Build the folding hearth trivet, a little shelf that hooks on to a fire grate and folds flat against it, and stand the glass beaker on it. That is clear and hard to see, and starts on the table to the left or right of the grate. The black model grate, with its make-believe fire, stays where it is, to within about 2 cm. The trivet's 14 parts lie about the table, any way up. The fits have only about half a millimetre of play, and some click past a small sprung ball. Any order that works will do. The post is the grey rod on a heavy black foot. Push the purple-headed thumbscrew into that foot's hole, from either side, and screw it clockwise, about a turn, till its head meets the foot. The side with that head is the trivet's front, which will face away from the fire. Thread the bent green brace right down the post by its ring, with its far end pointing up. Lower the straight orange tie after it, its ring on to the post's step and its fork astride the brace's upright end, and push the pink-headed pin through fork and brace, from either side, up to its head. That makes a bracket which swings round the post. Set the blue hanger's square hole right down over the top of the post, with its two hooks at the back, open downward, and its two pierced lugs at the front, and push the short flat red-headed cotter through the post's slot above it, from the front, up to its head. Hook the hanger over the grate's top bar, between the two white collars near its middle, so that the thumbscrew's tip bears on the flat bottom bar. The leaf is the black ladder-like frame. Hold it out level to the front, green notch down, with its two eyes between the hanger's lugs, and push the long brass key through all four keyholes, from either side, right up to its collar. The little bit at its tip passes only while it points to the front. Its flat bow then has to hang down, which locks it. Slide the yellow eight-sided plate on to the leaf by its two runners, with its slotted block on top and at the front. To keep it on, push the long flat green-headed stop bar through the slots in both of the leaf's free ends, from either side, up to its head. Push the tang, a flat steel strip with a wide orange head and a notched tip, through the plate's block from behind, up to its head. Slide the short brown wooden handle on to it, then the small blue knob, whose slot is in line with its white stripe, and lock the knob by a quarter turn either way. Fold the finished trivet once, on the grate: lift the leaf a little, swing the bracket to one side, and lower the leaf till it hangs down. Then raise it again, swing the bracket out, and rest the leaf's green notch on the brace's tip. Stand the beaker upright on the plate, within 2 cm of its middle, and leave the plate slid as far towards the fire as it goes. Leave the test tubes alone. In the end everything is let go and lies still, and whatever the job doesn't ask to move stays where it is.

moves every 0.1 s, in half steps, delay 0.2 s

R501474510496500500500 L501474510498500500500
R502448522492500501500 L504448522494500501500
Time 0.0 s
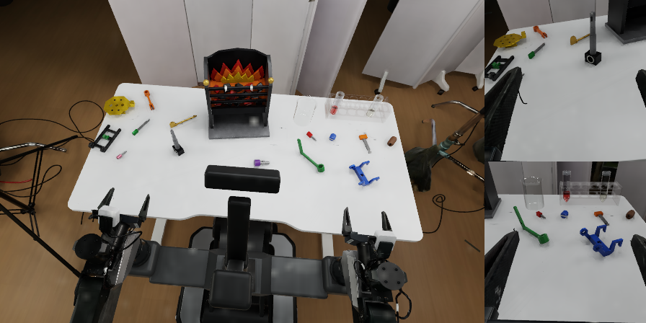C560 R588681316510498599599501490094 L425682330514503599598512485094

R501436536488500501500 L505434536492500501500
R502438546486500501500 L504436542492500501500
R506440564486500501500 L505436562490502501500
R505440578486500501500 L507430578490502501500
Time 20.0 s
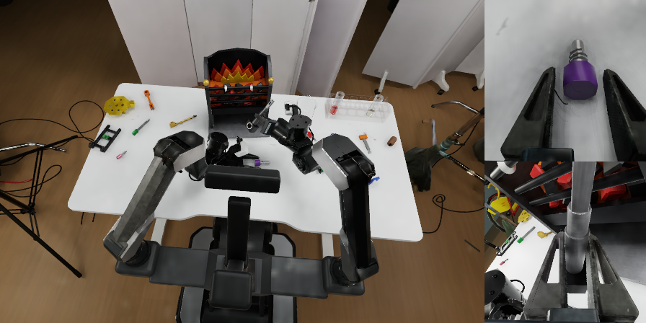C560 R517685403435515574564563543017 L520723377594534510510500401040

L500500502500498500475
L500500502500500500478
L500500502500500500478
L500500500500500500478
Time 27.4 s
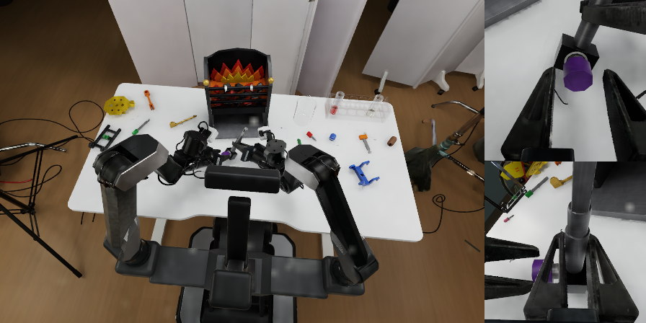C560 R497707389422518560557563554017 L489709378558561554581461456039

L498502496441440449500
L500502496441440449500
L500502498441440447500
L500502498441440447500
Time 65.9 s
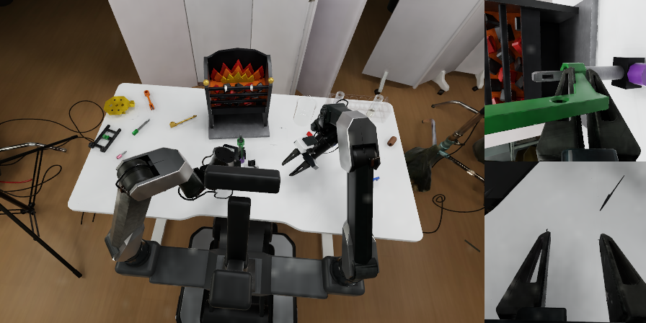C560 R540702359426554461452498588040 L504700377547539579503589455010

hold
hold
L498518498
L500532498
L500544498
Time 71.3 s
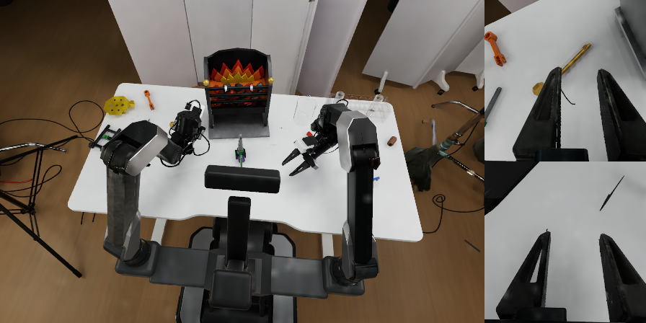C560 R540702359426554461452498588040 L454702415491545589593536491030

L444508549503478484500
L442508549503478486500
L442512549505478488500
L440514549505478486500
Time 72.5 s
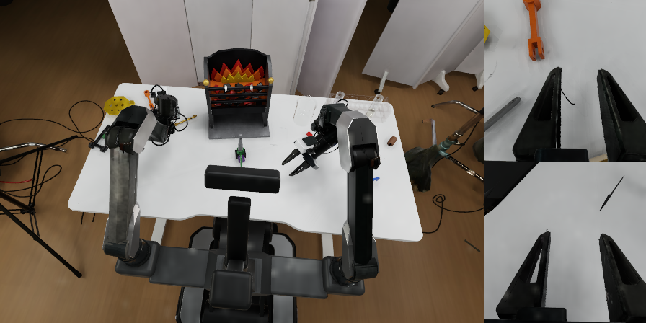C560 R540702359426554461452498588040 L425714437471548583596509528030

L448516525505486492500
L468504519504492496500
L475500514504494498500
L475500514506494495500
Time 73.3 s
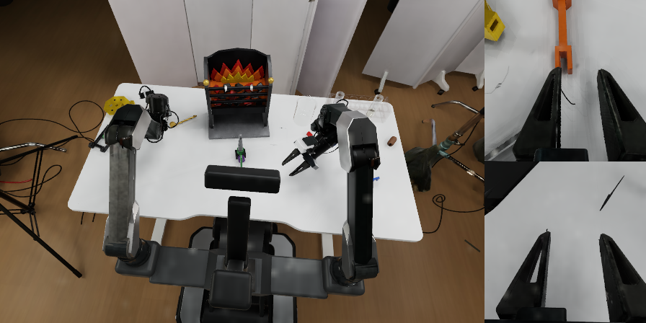C560 R540702359426554461452498588040 L414720442466548581593502537030

L479498510504494498500
L479500510504496498500
L485498507
L488494505
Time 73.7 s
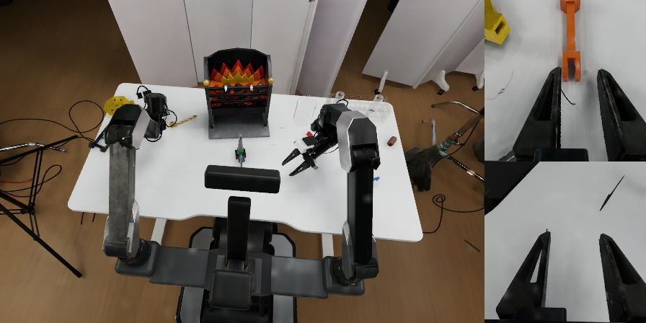C560 R540702359426554461452498588040 L412721443466549580592500539030

L492490505
L492490505
L492490505
L492490505
L494492505
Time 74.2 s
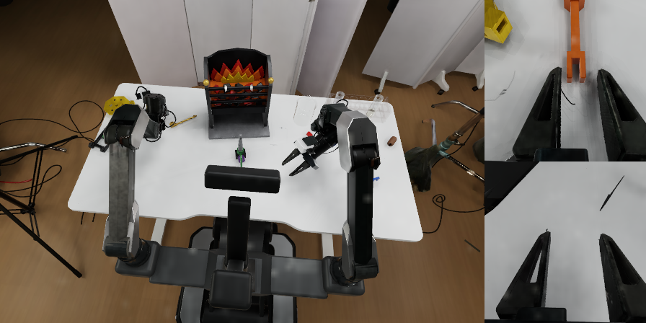C560 R540702359426554461452498588040 L411721443465549580592500540030

L498494504
L498496502
hold
hold
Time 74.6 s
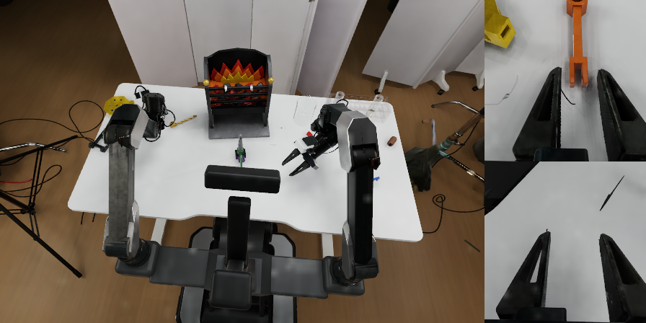C560 R540702359426554461452498588040 L411721444465548581592499540030

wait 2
L497506508500498502500
L493510515502498504500
L493512517
L493512511
L493508511
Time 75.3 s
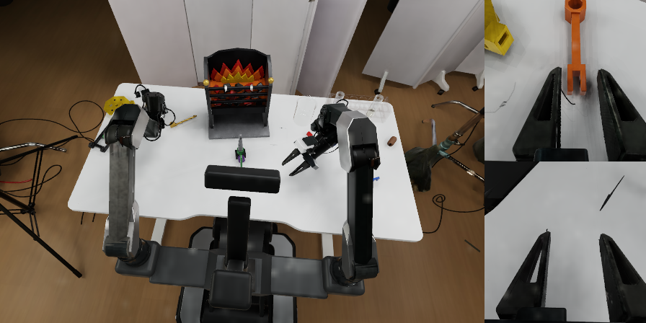C560 R540702359426554461452498588040 L410722446464546581592499540030

L495508510
L495512510
L493512511
L495510507
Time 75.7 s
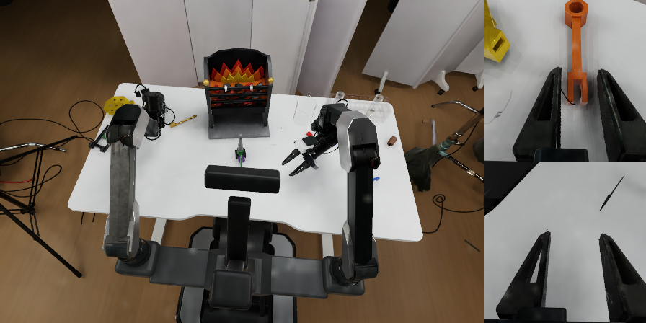C560 R540702359426554461452498588040 L409722448464545581591499541030

L496506502
hold
L500502500498502500470
L500502500498502500470
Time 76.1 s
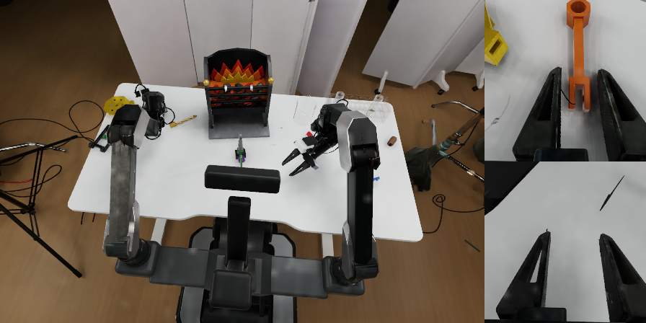C560 R540702359426554461452498588040 L409723449464546581591500541023

L500500500500500500484
L500500500500500500485
L500500500500500500485
L500500500500500500485
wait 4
R490492503508500505500 L515480489500502500490
R479484508519498510500 L530458477500506500490
R475482508523498514500 L547452464500508500490
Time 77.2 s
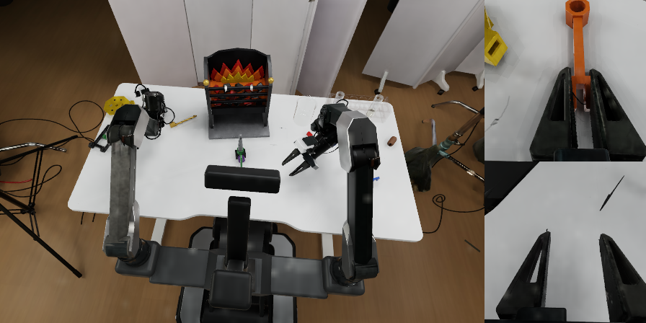C560 R540702360425554462453497588040 L409723448464546581591500540016

R477478510525498514500 L559452459502510500490
R481480510523500514500 L560464453502512500490
R488488505513500509500 L537478469502506500490
R488488503513500507495 L537478469502506500490
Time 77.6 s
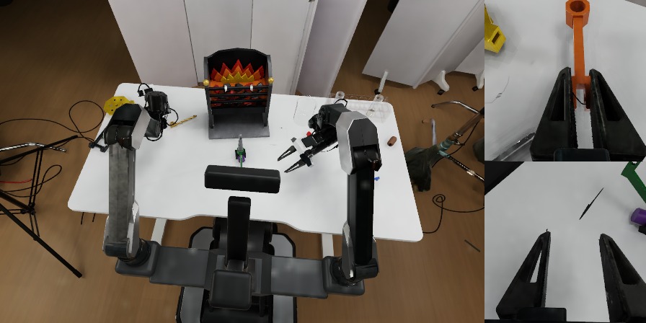C560 R535699362421553470453478586040 L418716441469547583594501535016

R483486508517500511495 L547474462500508498490
R479480510521500512500 L560470453500512498490
R486486505515500507500 L542472470502508500490
R486486503515498509500 L539476468500508500490
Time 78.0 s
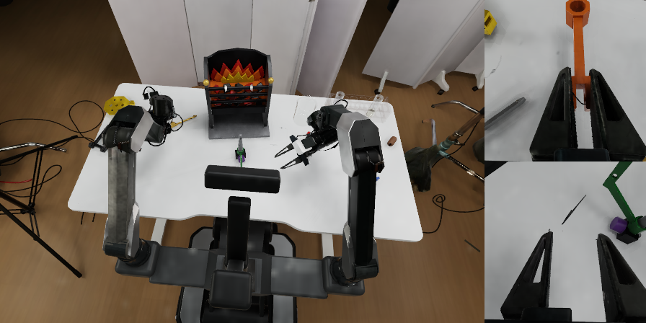C560 R532696364417550476455466582036 L426712434474547584596500530016

R483484508517498513500 L547474460500510500490
R481482510521498512500 L558472449500512500490
R488488503515500507500 L541476466502508500490
R486486503515500509495 L539476468500506498490
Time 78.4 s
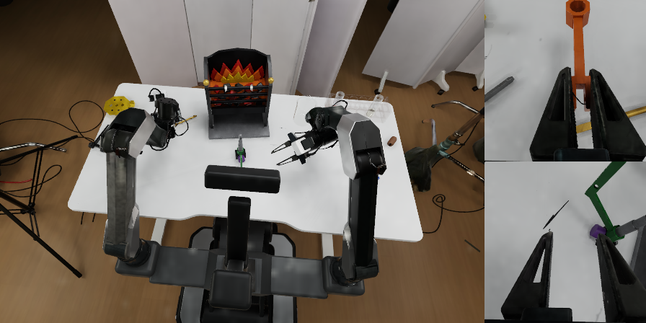C560 R529694366414547481457452577036 L435707426479547586597501523016

R483484508517500513495 L545474460500508498490
R479482508521498512500 L560468451500512500490
R488488503515498507500 L541476468502508500490
R486486503515500509500 L539478468500508500490
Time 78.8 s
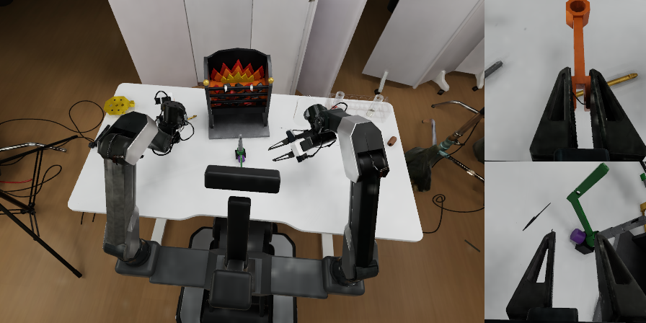C560 R526691368411543486460442571031 L442703420483548586598501519016

R485484507517500513500 L544476458500508500490
R480482506521498514500 L560470449500512500490
R486488503515498509500 L541474468502510498490
R486488503515500507500 L539476468500508498490
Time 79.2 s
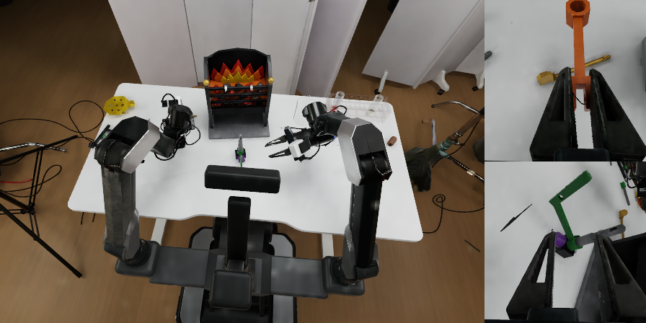C560 R523688370408538491465430562031 L451698412489548587599501512016

R483484508517500511500 L544476458500508498490
R480480506523498514500 L560470449500512500490
R488490501515498509500 L539476466502508500490
R488490501513498507500 L539476468502508498490
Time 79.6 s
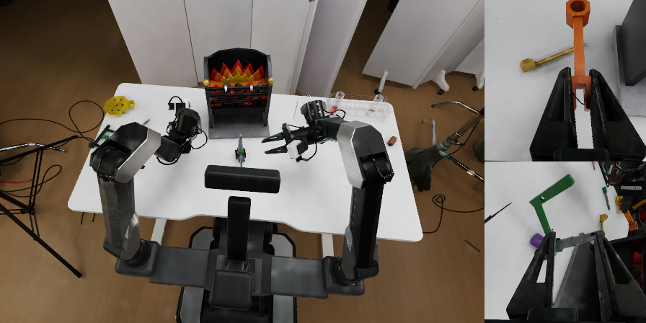C560 R520686372406533495470421554031 L458695406493548587600501508016

R485486507517500511500 L547472462500510498490
R481482508521498514500 L560466453500514498490
R486488501515498509500 L542470470504508498490
R486492503515498507500 L541472468502508498490
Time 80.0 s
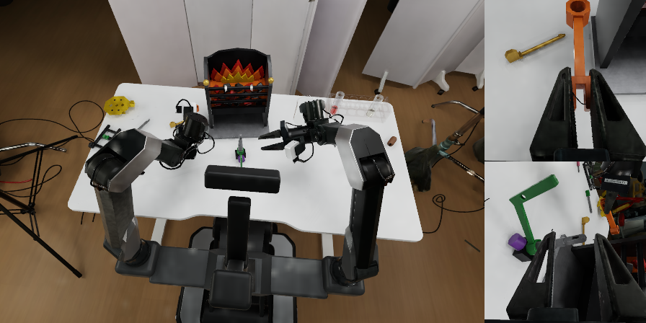C560 R517683374404527498475414544031 L466691398498549587600501501016

R483488508517500511500 L549474460500510500490
R481486508521500512500 L560466451502512498490
R488496501513498507500 L541472468502508498490
R488494503513498507500 L539476466502508498490
